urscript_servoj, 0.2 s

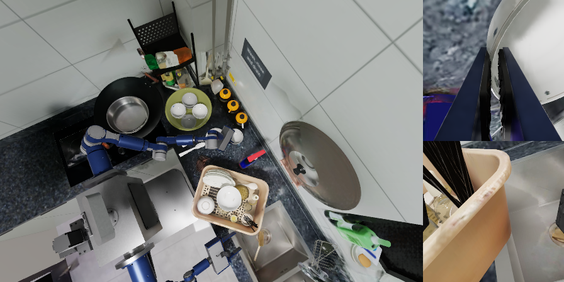R joints -138 79 124 -145 46 35 3, 387 -401 171, 93 -1 -35, -11 -95 -28, 86. L joints -136 -116 103 -45 10 70 -146, 662 128 98, 41 -17 -90, 81 52 28, 4. Camera 391 -93 1353, 12 23 -97, 89 -46 0
servoj([-2.4081, 1.3715, 2.1587, -2.5234, 0.8077, 0.6044, 0.0463]) # right
rq_move(0) # right
servoj([-2.3761, -2.0219, 1.8003, -0.7882, 0.1688, 1.2199, -2.5564]) # left
rq_move(244) # left

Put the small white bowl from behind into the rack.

servoj([-2.3757, -2.0344, 1.7823, -0.8044, 0.1911, 1.2325, -2.5460]) # left
rq_move(255) # left
